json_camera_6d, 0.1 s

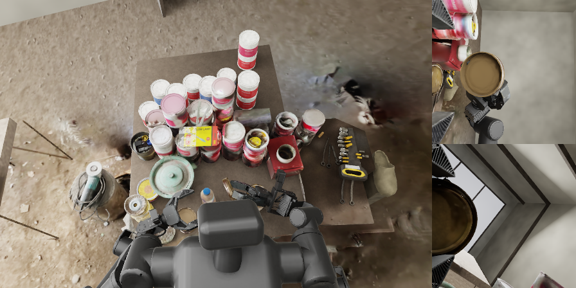R 47 166 1154, -95 -28 -12, -6 -22 97, 101. L -49 226 1159, 91 -42 9, 41 81 -43, 107. Camera 1443, -2 -43 -90
{"right": {"position": [0.047, 0.166, 1.154], "rotation": [0.303, -0.933, -0.194, -0.060, -0.222, 0.973], "gripper": 0.101}, "left": {"position": [-0.049, 0.226, 1.159], "rotation": [-0.103, -0.423, -0.900, 0.413, 0.805, -0.426], "gripper": 0.107}}

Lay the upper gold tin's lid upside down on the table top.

{"right": {"position": [0.057, 0.162, 1.153], "rotation": [0.344, -0.928, -0.144, -0.090, -0.185, 0.979], "gripper": 0.085}, "left": {"position": [-0.031, 0.215, 1.156], "rotation": [-0.118, -0.403, -0.907, 0.389, 0.822, -0.416], "gripper": 0.108}}
